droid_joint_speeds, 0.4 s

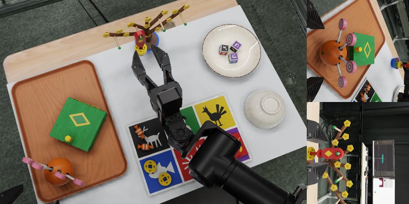R joints -7 -16 52 -89 -15 -6 -29, 492 57 132, 92 36 -14, 36 -93 0, 42. L joints 97 42 24 -126 28 -17 -3, 129 320 90, 68 -29 -68, -39 -92 0, 95. Camera 150 39 877, 26 0 -96, -1 -100 0

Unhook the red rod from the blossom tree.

[-0.17, 0.09, 0.04, 0.21, -0.08, -0.04, 0.01, 0.61, 0.00, 0.00, 0.00, 0.00, 0.00, 0.00, 0.00, 0.12]
